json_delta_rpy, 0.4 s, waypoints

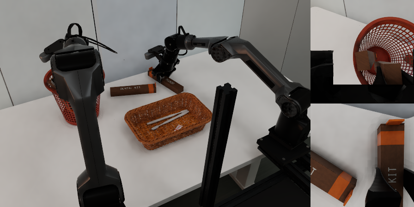R 567 -186 19, 27 6 -96, 21 -98 0, 35. L 486 228 206, 57 3 -82, 31 -93 18, 24. Camera -431 415 829, 67 -38 -63, -49 -87 0

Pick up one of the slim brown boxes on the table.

{"right": {"position": {"x": -0.2, "y": -0.2, "z": 3.0}, "rotation": {"roll": 0.0, "pitch": 0.0, "yaw": 0.3}, "grip": 0.31}, "left": {"position": {"x": 0.5, "y": -0.4, "z": -2.4}, "rotation": {"roll": -0.2, "pitch": -0.3, "yaw": 0.1}, "grip": 0.23}}
